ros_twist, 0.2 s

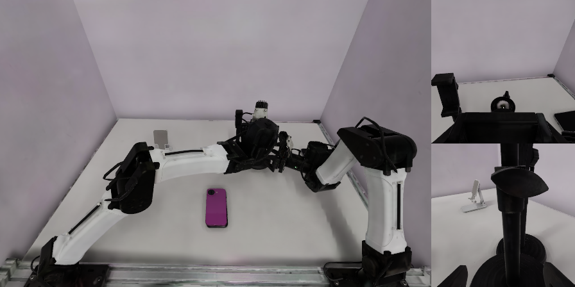R 417 -180 107, 50 87 -4, 87 -50 -3, 71. L 407 -144 240, 96 -25 -14, -24 -97 8, 71. Camera -175 8 661, 75 0 -66, 1 -100 1

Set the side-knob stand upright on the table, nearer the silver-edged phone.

right_twist: {linear: {x: 0.011, y: 0.023, z: 0.000}, angular: {x: 0.01, y: -0.01, z: -0.04}}
right_gripper: {position: 0.070}
left_twist: {linear: {x: 0.000, y: 0.000, z: 0.000}, angular: {x: 0.00, y: 0.00, z: 0.00}}
left_gripper: {position: 0.057}
